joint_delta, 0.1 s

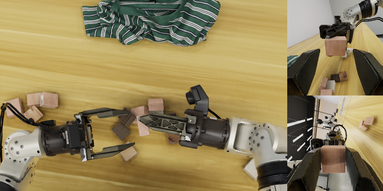R joints -28 -24 20 31 64 62 58, 257 3 167, 4 100 0, 25 -1 -97, 30. L joints -1 25 -20 25 -27 -43 -64, 237 34 164, 29 -95 10, -93 -30 -22, 48. Camera 93 -19 774, 32 5 -95, 16 -99 0

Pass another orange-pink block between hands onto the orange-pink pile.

R500500500500500500500470 L476470487515530511525501
